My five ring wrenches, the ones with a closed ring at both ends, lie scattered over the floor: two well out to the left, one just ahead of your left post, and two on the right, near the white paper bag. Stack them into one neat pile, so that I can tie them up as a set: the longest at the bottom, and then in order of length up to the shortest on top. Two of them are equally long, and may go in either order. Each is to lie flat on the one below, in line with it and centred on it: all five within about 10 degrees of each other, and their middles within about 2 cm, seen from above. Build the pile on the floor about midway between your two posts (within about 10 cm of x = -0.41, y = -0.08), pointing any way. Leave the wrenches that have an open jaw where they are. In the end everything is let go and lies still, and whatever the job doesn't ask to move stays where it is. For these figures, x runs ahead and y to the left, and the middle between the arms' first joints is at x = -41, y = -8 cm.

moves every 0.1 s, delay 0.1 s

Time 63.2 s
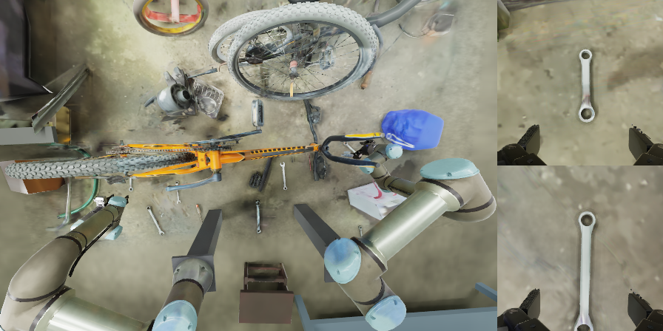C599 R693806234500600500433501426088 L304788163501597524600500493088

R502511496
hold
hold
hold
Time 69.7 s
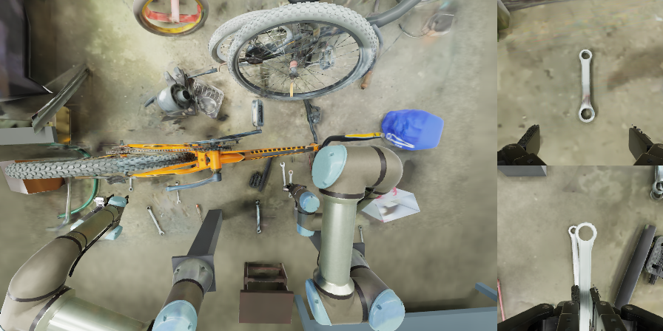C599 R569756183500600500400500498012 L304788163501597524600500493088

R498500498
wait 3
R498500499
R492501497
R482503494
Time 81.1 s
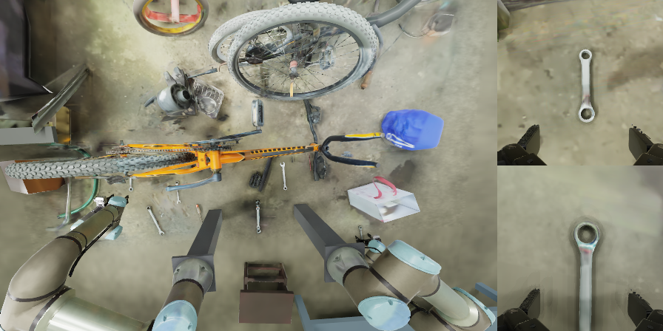C599 R722810072499600500598501522073 L304788163501597524600500493088

R501499499500501499460
R501500499500501499460
R500500499500500500460
R499500500500500500462
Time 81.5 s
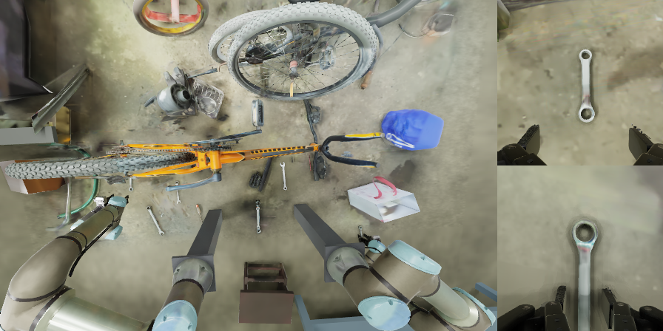C599 R722809072500600500598500521024 L304788163501597524600500493088

R499500501500500500477
R501500500500500500489
R500500500500500500489
R500500500500500500489
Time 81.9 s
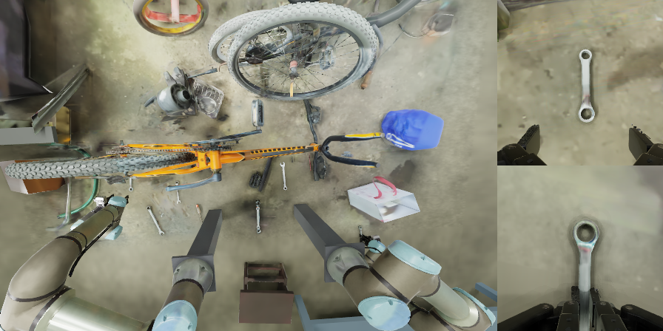C599 R722810072500600500598500522012 L304788163501597524600500493088

hold
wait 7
R500496500
R500491500
R500481500
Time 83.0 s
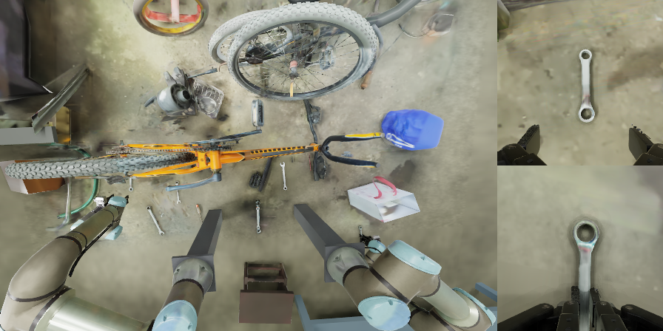C599 R722808072500600500598500521012 L304788163501597524600500493088

R500475500
R484469490
R468467480
R454466473
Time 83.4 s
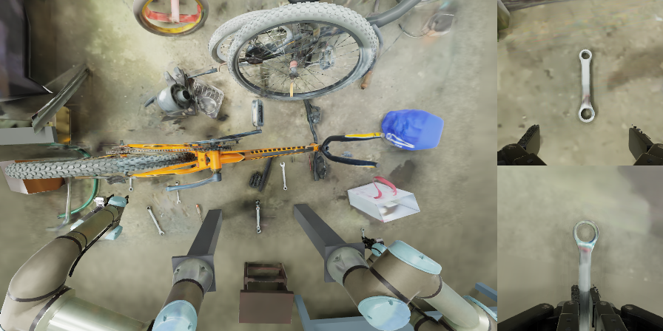C599 R717798069500600500598500521012 L304788163501597524600500493088

R455466474
R453466476
R453465477
R452466480
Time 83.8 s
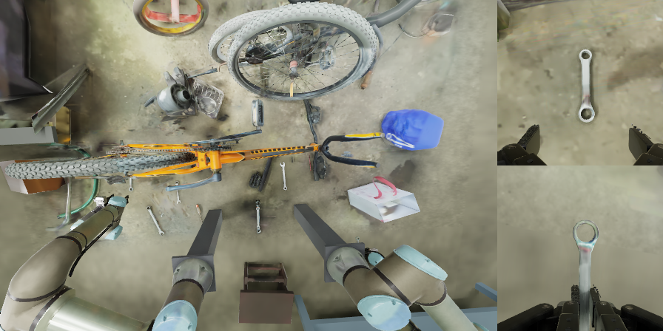C599 R700786060500600500598500521012 L304788163501597524600500493088

R452466481
R451466482
R451465483
R450466485
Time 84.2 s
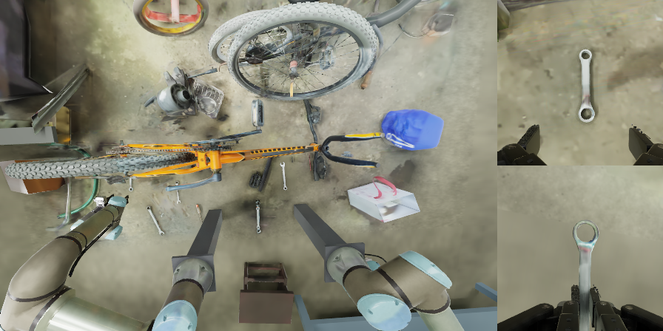C599 R682773054500600500598500521012 L304788163501597524600500493088

R450466487
R449466488
R449466490
R449466492
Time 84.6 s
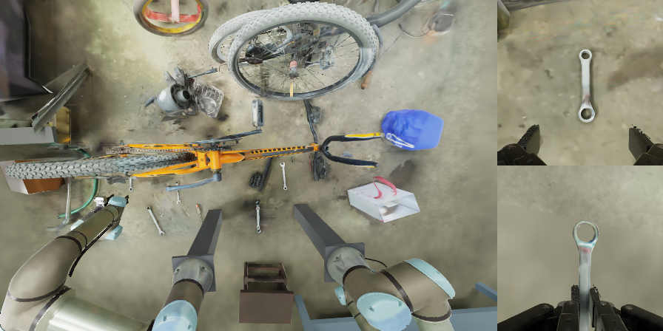C599 R664761049500600500598500521012 L304788163501597524600500493088

R449466493
R449465494
R448466496
R448466498
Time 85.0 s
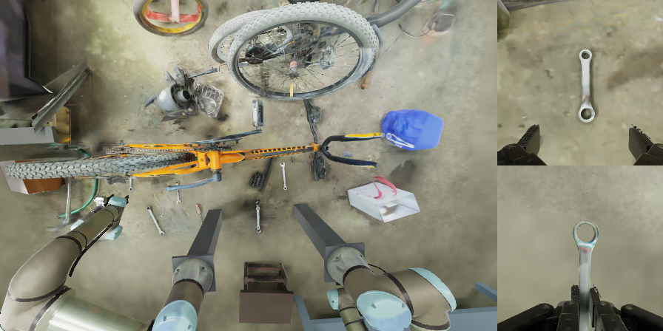C599 R645748047500600500598500521012 L304788163501597524600500493088

R448466499
R448465500
R448466501
R448466502
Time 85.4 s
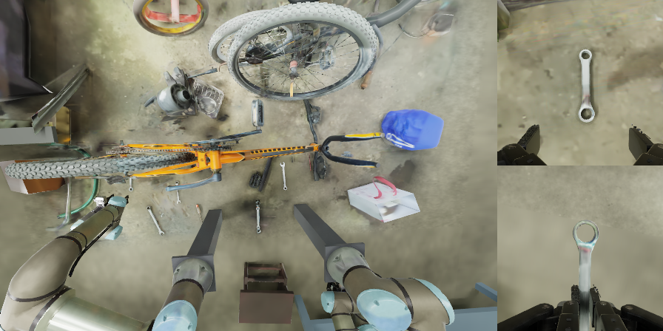C599 R626736047500600500598500521012 L304788163501597524600500493088

R448466503
R448466504
R448466505
R448466506
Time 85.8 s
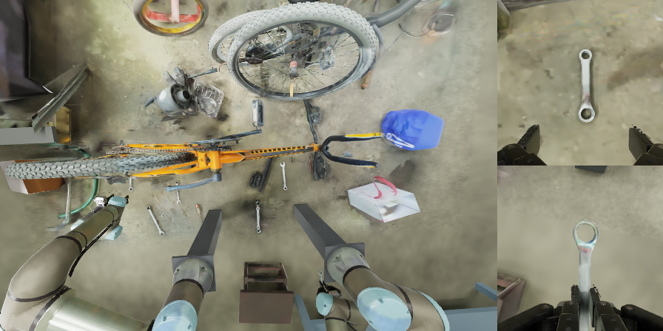C599 R607724048500600500598500521012 L304788163501597524600500493088

R449466506
R449466507
R449466507
R467478505
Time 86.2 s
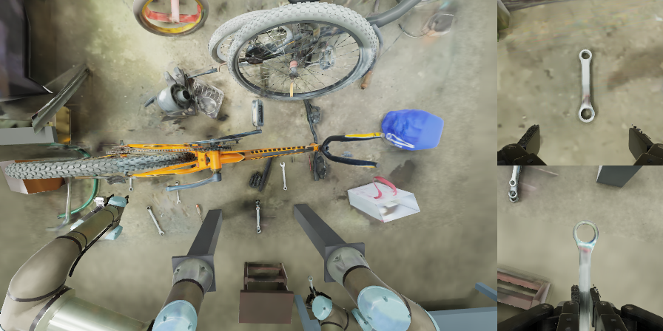C599 R588711051500600500598500521012 L304788163501597524600500493088

R486491502
hold
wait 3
R496503500
R484511500
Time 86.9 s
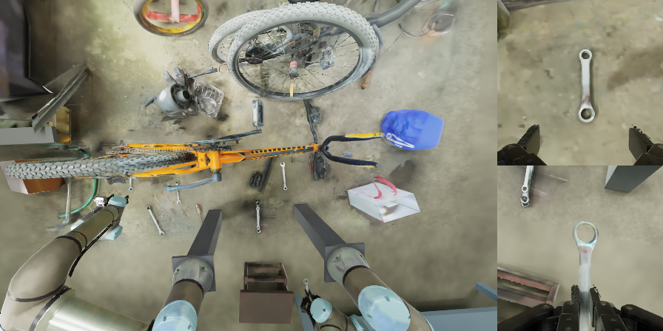C599 R584709051500600500598500522012 L304788163501597524600500493088

R465524501500502500490
R447537505500504500490
R435550513500505500490
R429560524500505500490
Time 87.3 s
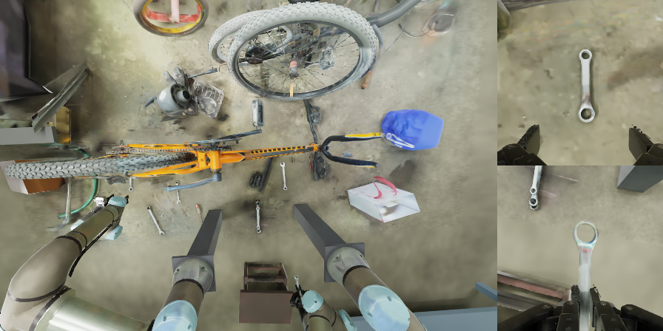C599 R568721053500600500598500518012 L304788163501597524600500493088

R430569537500505500490
R435575548500506500490
R447578558500506500490
R461577562500506500490
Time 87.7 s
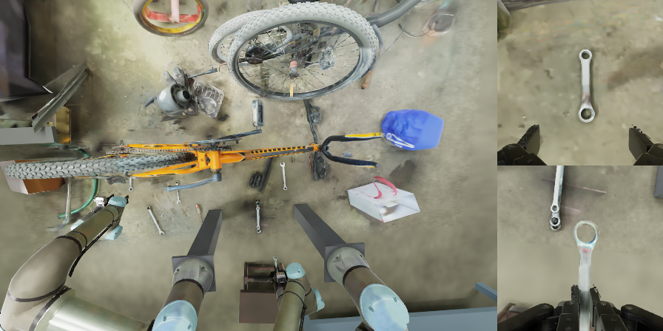C599 R546744066500600500599500512012 L304788163501597524600500493088

R476573562500506500490
R488565557500505500490
R498554548500504500490
R503541535500503500490
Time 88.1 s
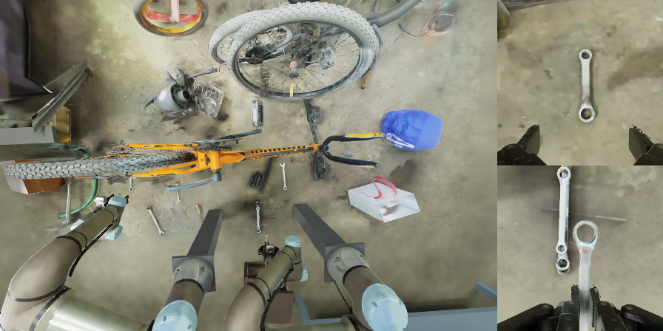C599 R537769087500600500600500505012 L304788163501597524600500493088

R504525521
R502511509
R501502503
hold
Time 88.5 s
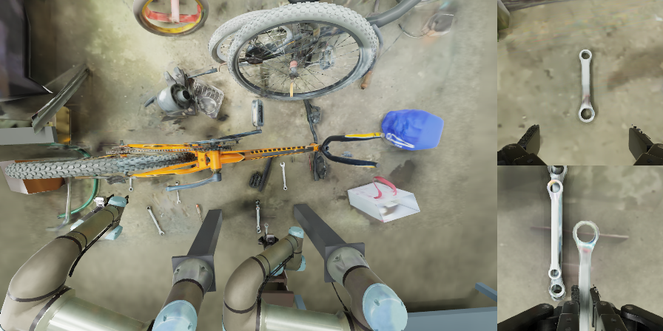C599 R538778095500600500600500503012 L304788163501597524600500493088

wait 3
R491515510
R474548535
R461576559
R467570558
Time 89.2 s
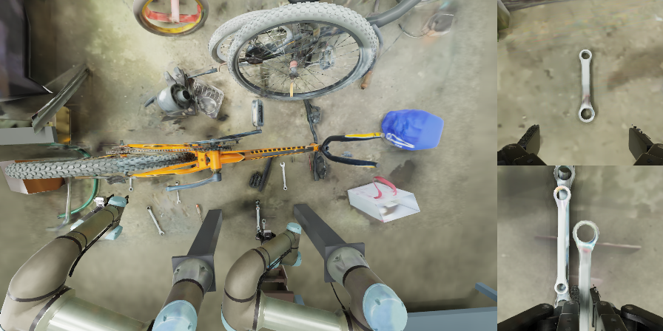C599 R531792105499600500600501503012 L304788163501597524600500493088

R484537532
R497510509
hold
hold
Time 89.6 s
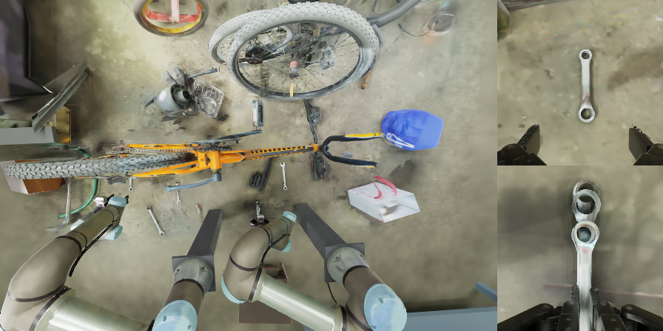C599 R527802114499600500600501503012 L304788163501597524600500493088

hold
R500500500500501500540
R500499500500501500540
R500499500500501500540
R500499500500500500540
